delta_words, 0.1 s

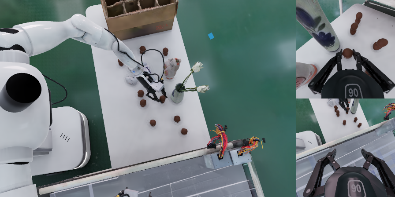R -40 995 -146, 20 85 48, 98 -13 -17, 95. L 88 1284 319, 56 70 -45, -63 0 -78, 40. Camera 1333, 0 97 24, 100 0 0

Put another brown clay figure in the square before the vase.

R close 1 L left 1 down 7 away 3 tipaway 0 close 40
